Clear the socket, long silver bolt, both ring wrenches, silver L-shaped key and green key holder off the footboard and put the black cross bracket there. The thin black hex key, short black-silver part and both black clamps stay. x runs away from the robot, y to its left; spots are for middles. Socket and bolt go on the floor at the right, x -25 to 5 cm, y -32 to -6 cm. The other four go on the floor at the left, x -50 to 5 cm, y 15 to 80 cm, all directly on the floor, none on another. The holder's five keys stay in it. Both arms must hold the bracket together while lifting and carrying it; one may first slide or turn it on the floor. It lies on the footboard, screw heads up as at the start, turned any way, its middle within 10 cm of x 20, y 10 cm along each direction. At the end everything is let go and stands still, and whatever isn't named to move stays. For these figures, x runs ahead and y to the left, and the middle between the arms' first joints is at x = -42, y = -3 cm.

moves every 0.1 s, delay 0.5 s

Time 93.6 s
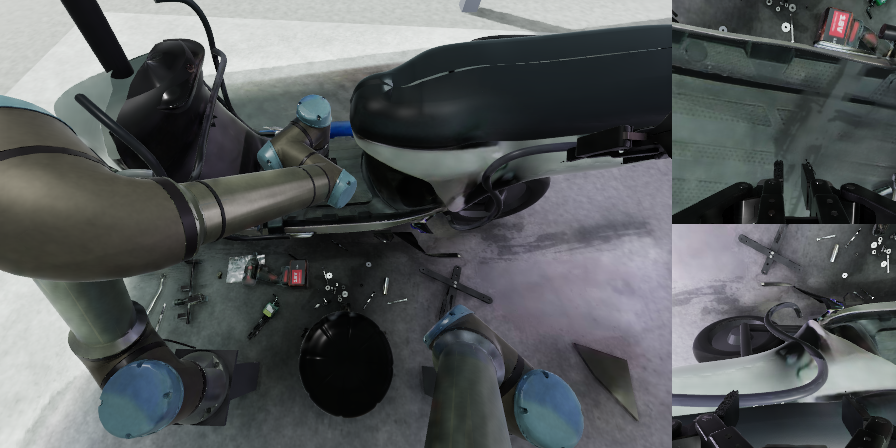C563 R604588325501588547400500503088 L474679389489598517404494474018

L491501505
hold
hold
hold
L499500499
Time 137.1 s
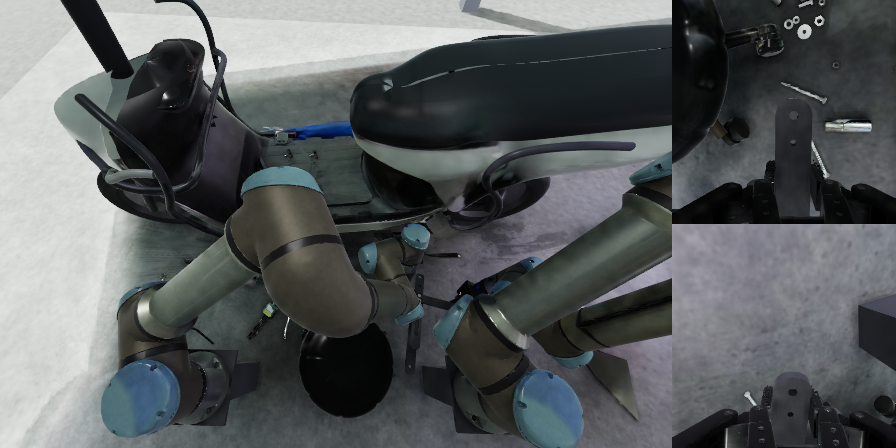C563 R596739287462591483477473406032 L548739301498596473526527593031

R468460506500505500490 L470460515500505500490
R468461506500506500490 L469460516500506501490
R467461506500506500490 L469460517500506501490
R467461506500506500490 L470461517500506501490
R467461507500506500490 L470462518500506500490
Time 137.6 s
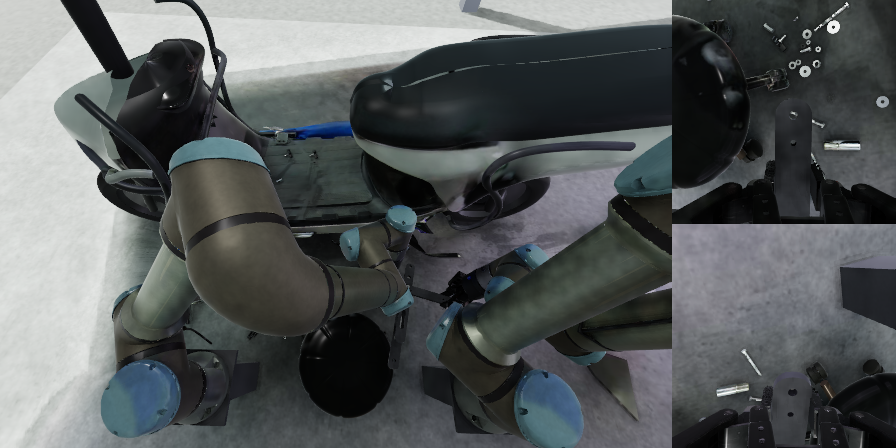C563 R582720290461591486473474407032 L534720306497597474530526592031

R466462508500507500490 L469462520500506500490
R465462509501507500490 L469462521500506500490
R465464510501507500490 L469463522500507500490
R466465511500507500490 L470465523501507500490
R469470511500506500490 L473470523501506500490
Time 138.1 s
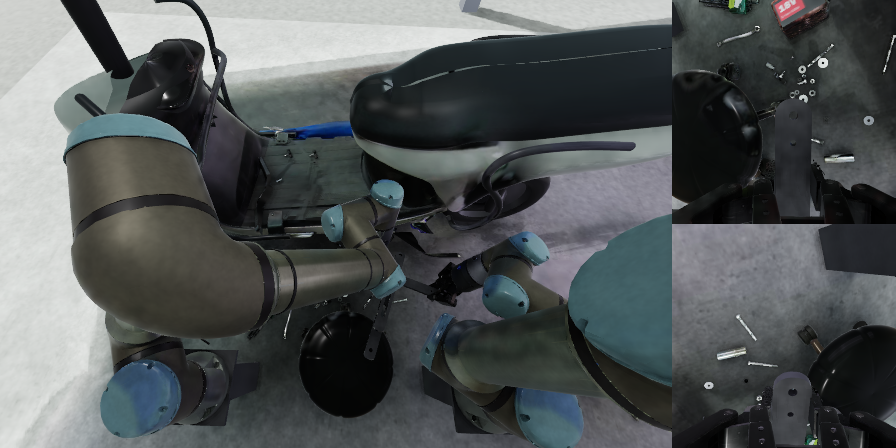C563 R567702293460591489465474410032 L521702313494596474539526589031

R473474511500505499490 L477475522501505500490
R482484508500504499490 L484483516500503500490
R488490506 L489489511
R495496502 L495495506
R498498501 L498497504
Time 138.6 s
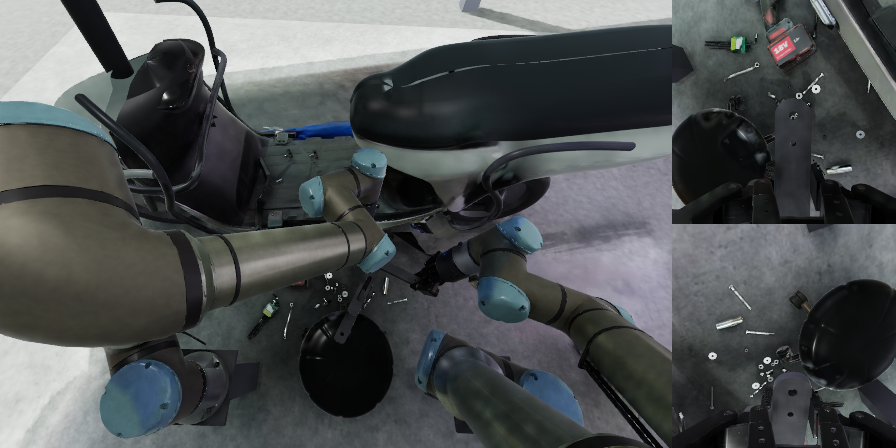C563 R551685297459591494456474414032 L507685322492597475548526584031

L500499502
hold
hold
hold
hold
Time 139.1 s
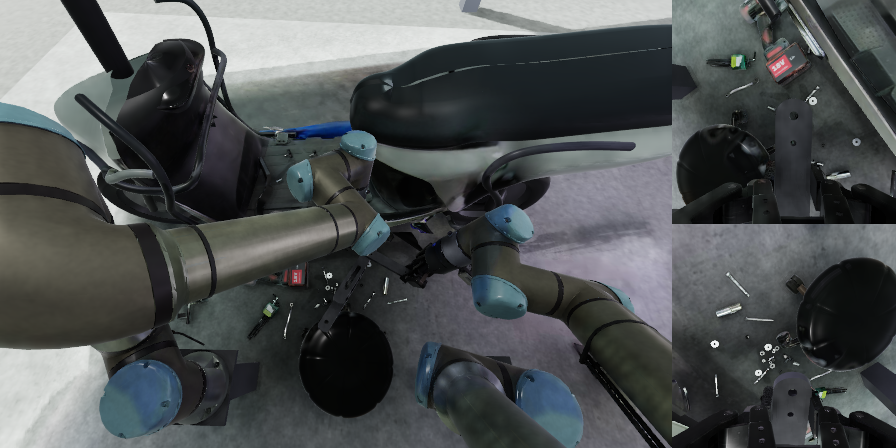C563 R544679300459591496452475416032 L501679327491597476551526582031

hold
R496498502500501500490 L496497506500501500490
R492495505 L493494509500502500490
R489492507500502500490 L490492513500503500490
R489492508500502500490 L490491513
R489492508500503500490 L490491513501502500490
R489493508 L490492513
R489493508500502500490 L490493513501502500490
R489494509500502500490 L490493514500502500490
R488494509500503501490 L490493514500503500490
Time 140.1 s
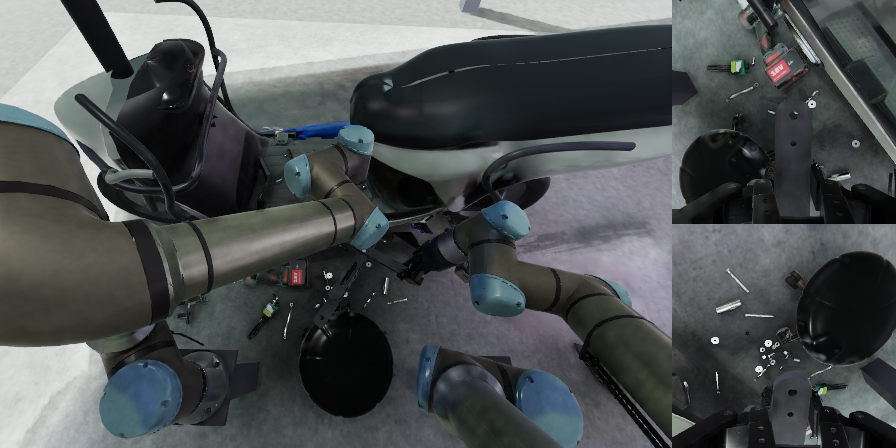C563 R541677302459591497450475417032 L499677329490596476553526581031

R489494509 L490493514
R489495508500502500490 L490494513500502501490
R489495509500502500490 L490495514
R489495510500503500490 L490496515500502500490
R489495510 L491496514500502500490
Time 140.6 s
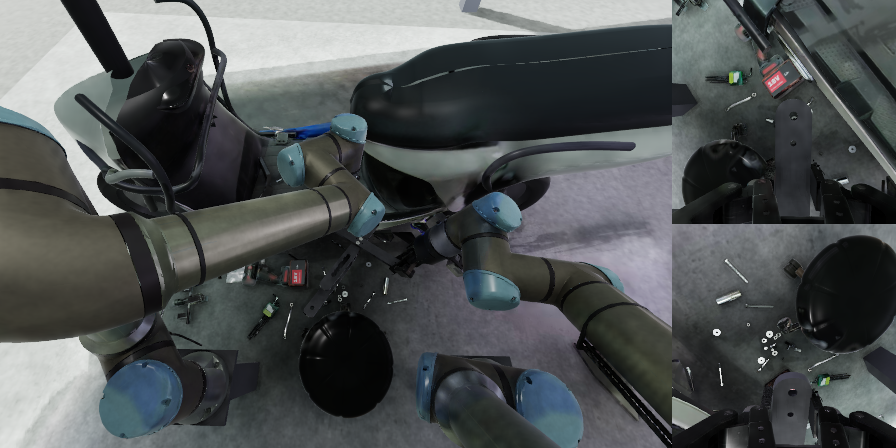C563 R537674305459591498447475419032 L496674334490597477556525579031

R489495510500502500490 L490496515
R489496510500502500490 L490496514500502501490
R489496510 L490497515500502500490
R489496510500502500490 L490497515500503500490
R489496510500502500490 L491497515
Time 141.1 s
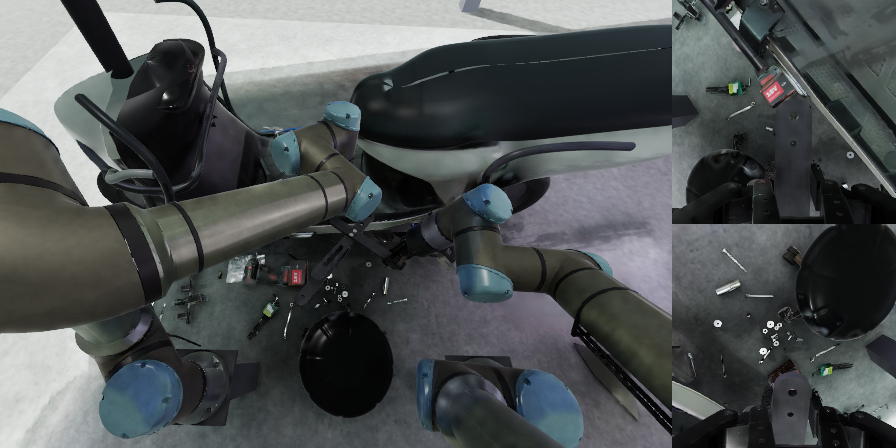C563 R531671310458591500444475421032 L491671340489597477559525577031

R489497511500503500490 L491497515501502500490
R489497511 L491497515501502501490
R490497511500502500490 L491497515
R490497511500502500490 L491497515500502500490
R489498511500503500490 L491499515
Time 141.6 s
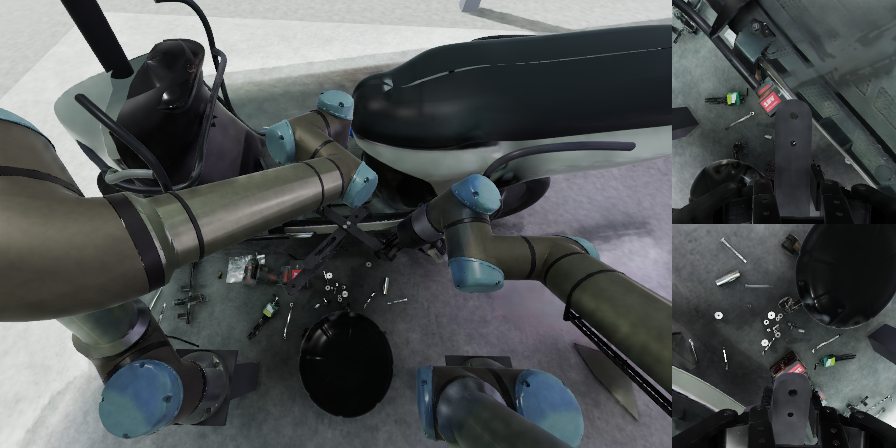C563 R526669314458591502442475423032 L487669346488597477562525575031

R489498511 L491499516500502500490
R490498511500502500490 L492498516
R490498512500502500490 L492498516500502500490
R490499512 L492499516500502500490
R490499512499502500490 L491500516500503500490
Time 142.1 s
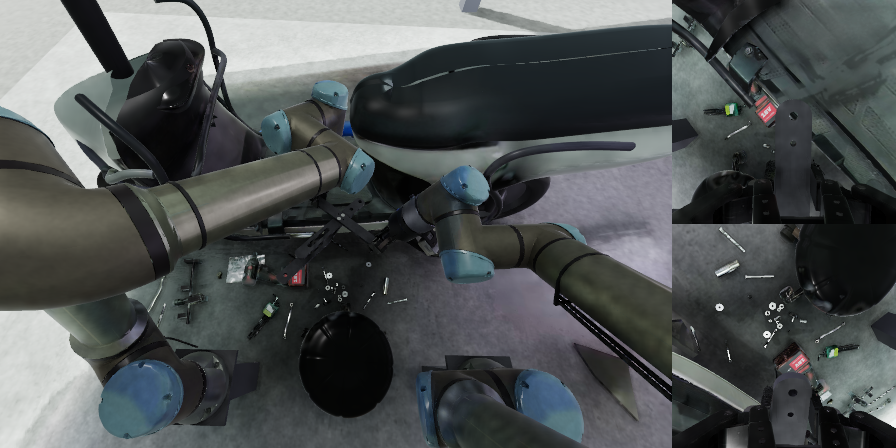C563 R521668319458591503439475425032 L483667352487597478564525573031

R490499511500502500490 L492499516
R490499511500503500490 L492499516500502500490
R490500512 L492500516500502501490
R490500513500502500490 L492500516
R491500512500502500490 L492501516500502500490
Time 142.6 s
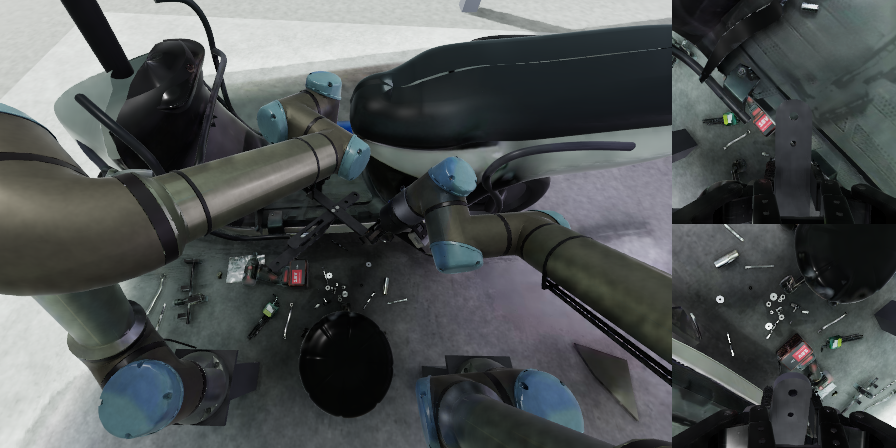C563 R517667324459591504437475427032 L480666359486597479566525571031

R491500512500503500490 L493501516
R491501512 L493501516500502500490
R490501513500502500490 L493501517500502501490
R491501512500502500490 L493501516
R491501512500503500490 L494502517500502500490
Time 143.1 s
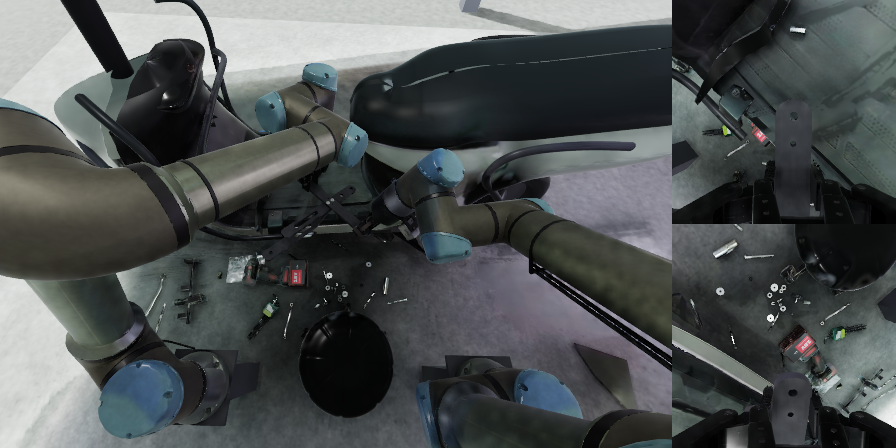C563 R512666330459591506434475429032 L477666365485597479569525568031

R491502512 L493502517500502500490
R490502513500502500490 L493503517500503500490
R491502512500502500490 L493503516
R491502512 L494503516500502500490
R491503513500502500490 L494503517500502500490
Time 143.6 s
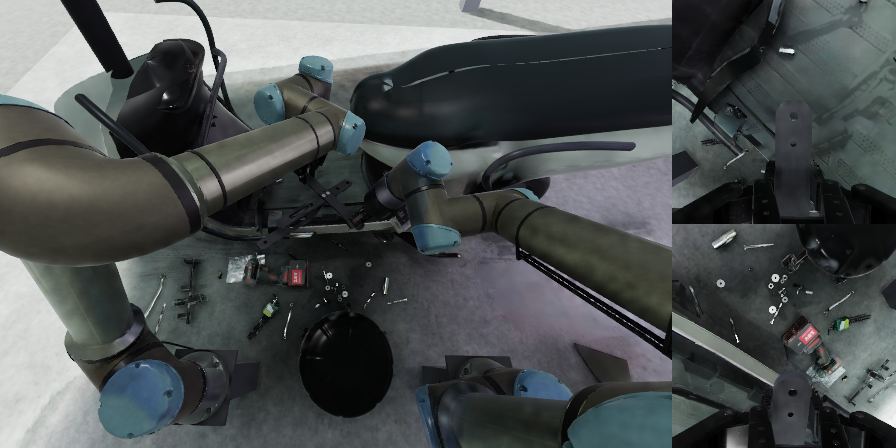C563 R508666335459591507431475432032 L474666372485597480571525566031

R491503513499502500490 L494503517
R491503513499503500490 L494504517500502500490
R492503512 L495504516500502500490
R492504513500502500490 L495504517
R492504513500502500490 L495504517500502500490
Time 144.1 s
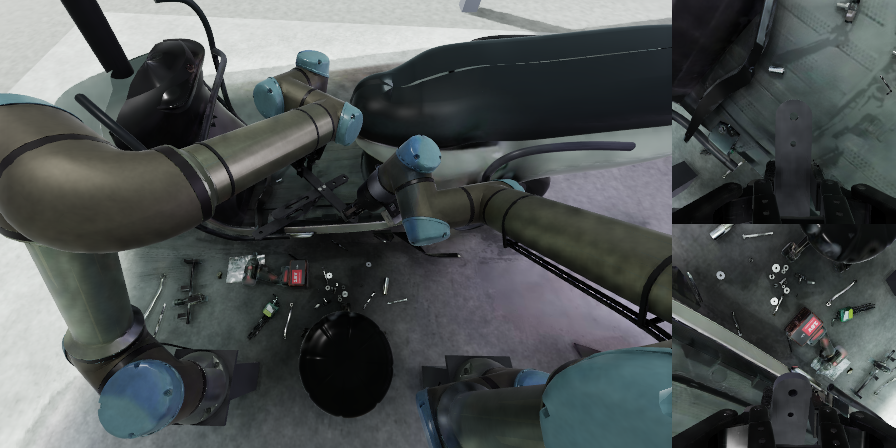C563 R504667341460591509429475434032 L472667379484597480573525563031

R492504513 L495504517500502500490
R492504512500503500490 L495504516500503500490
R492504512 L495505516
R491505512500503500490 L495505517500502501490
R492505513 L495506517500502501490
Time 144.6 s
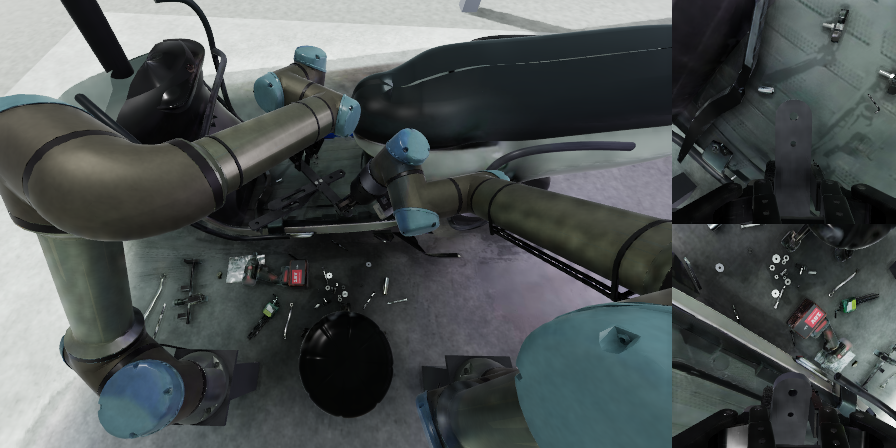C563 R501668347460591510427475437032 L469668386483597481576525561031

R492506512500503501490 L496506516500503501490
R492506512500503501490 L496507516499503500490
R492507512499504501490 L496508516499503500490
R492506512 L496508516499503500490
R493509510500502499490 L496510513501502500490
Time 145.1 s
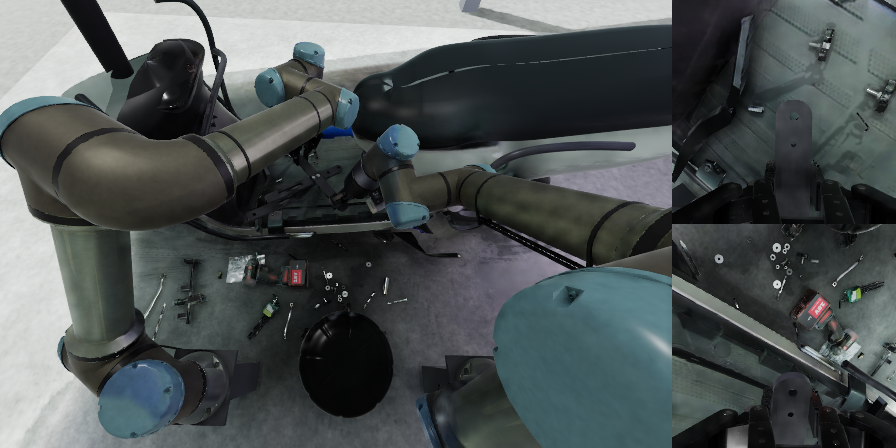C563 R497670352461591511424475440032 L468670393482597481578525558031

R494512508502502499490 L496512511
R494515507502502499490 L496514510502501499490
R495514507502501499490 L497514509501501498490
R496515505502500498490 L497513507503501498490
R497516504503499497490 L497514505503499497490
